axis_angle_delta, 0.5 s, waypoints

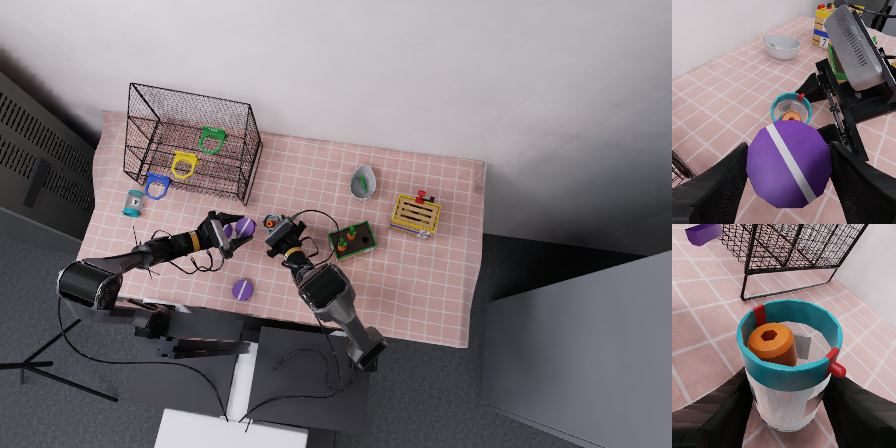R 324 6 49, 73 51 -46, 68 -64 36, 48. L 278 89 120, 50 -75 -44, -83 -55 1, 59. Camera -6 -209 1212, 29 4 -96, 14 -99 1

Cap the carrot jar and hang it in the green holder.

right position: 0.1 -0.1 0.2; rotation: 0.56 -0.60 -0.57 0.6; gripper: 0.3
left position: 0.6 -1.6 -0.5; rotation: -0.57 -0.57 -0.59 3.3; gripper: 1.7
